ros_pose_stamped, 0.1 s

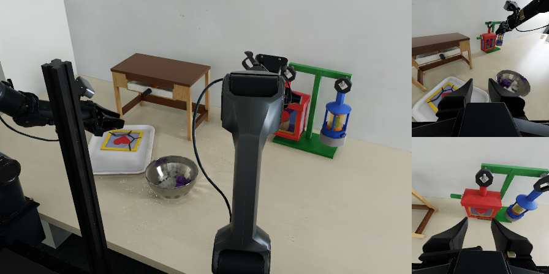R 512 -186 200, 81 3 -59, 4 -100 0, 49. L 265 161 172, 75 -54 -38, -58 -81 -1, 32. Camera -442 -448 706, 75 37 -54, 44 -90 0
right_pose: {position: {x: 0.5122, y: -0.1859, z: 0.1995}, orientation: {x: -0.891, y: -0.017, z: -0.453, w: 0.007}}
right_gripper: {position: 0.0486}
left_pose: {position: {x: 0.2652, y: 0.1607, z: 0.1720}, orientation: {x: 0.790, y: -0.257, z: 0.531, w: 0.166}}
left_gripper: {position: 0.0324}

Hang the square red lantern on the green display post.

right_pose: {position: {x: 0.5090, y: -0.1843, z: 0.1997}, orientation: {x: -0.891, y: -0.021, z: -0.453, w: 0.009}}
right_gripper: {position: 0.0496}
left_pose: {position: {x: 0.2652, y: 0.1608, z: 0.1719}, orientation: {x: 0.791, y: -0.257, z: 0.531, w: 0.165}}
left_gripper: {position: 0.0341}
